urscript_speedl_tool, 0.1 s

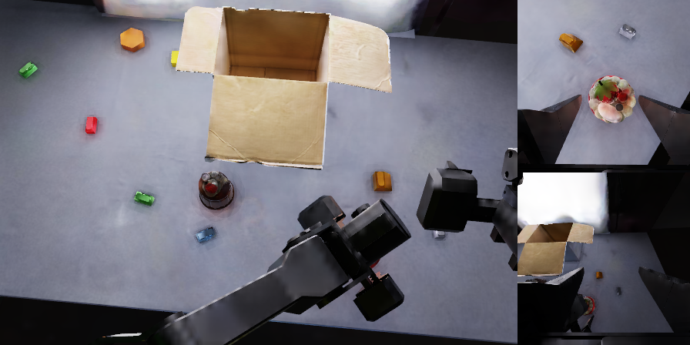R 262 461 182, 6 63 78, 100 2 -9, 85. L 162 706 142, 42 87 27, 54 0 -84, 86. Camera 747, 0 93 37, 100 0 0

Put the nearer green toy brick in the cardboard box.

speedl(in_tool([0.000, 0.000, 0.000, 0.00, 0.00, 0.00]), a=5) # right
rq_move(0) # right
speedl(in_tool([-0.065, 0.003, -0.102, 0.14, -0.15, -0.32]), a=5) # left
rq_move(1) # left
